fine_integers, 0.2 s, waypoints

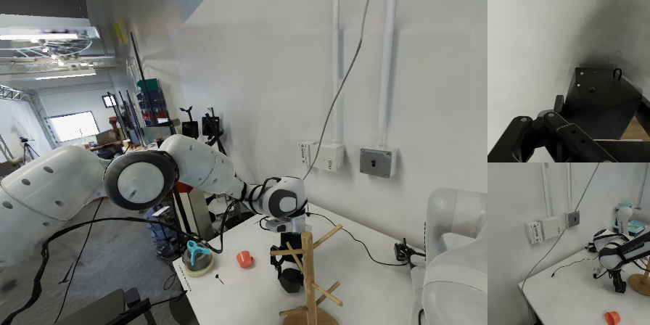R 644 -49 32, -35 -21 -91, 53 -85 -1, 72. Camera 317 -420 641, 48 81 -32, 82 -55 -15
64429,-4865,3205,28516,8218,-6208,7178

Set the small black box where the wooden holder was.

64303,-5070,3086,28484,8265,-6004,3251
